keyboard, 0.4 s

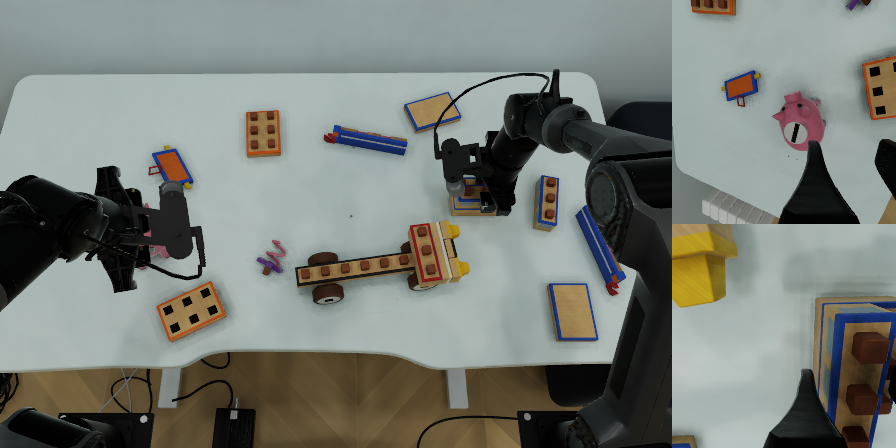R 263 793 409, 1 100 0, 0 0 100, 54. L -246 622 262, 2 94 35, 17 34 -92, 42. Camera 854, 1 92 40, 100 -1 0

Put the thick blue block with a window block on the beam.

R> x42 L> x1
